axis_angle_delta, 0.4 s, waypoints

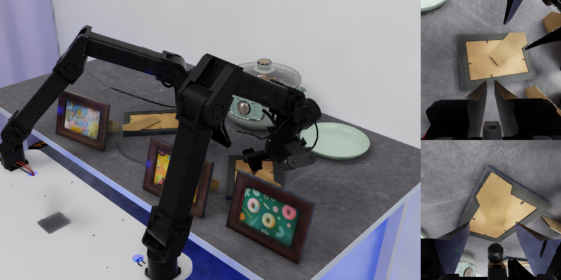R 387 -272 66, 16 37 -92, -93 37 -2, 72. L 386 -135 84, 18 -61 -77, -86 -48 18, 12. Camera -496 -897 772, 63 59 -50, 68 -73 1

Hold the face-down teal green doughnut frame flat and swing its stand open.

right position: 0.0 0.3 0.2; rotation: 0.97 -0.22 0.11 1.3; gripper: 7.2
left position: 3.4 -1.0 -1.6; rotation: 0.64 -0.09 0.76 5.3; gripper: 0.0
